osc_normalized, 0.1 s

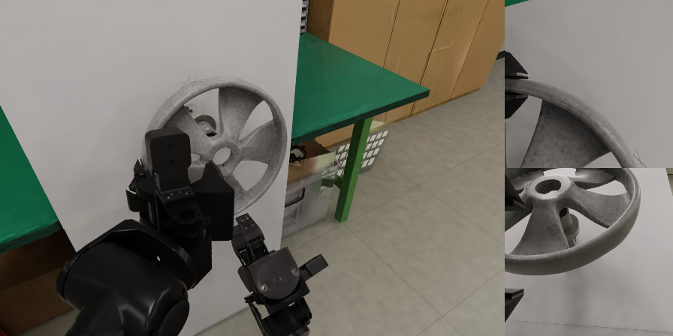R 585 -202 22, 87 -13 47, 46 -9 -88, 74. L 664 -72 183, 98 -19 -11, -20 -97 -12, 14. Camera 189 81 559, 60 -49 -63, -63 -78 0

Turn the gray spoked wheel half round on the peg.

[0.030, -0.006, 0.026, 0.028, 0.046, 0.006, -0.41, 0.025, -0.001, 0.013, 0.016, -0.023, 0.009, 1.00]
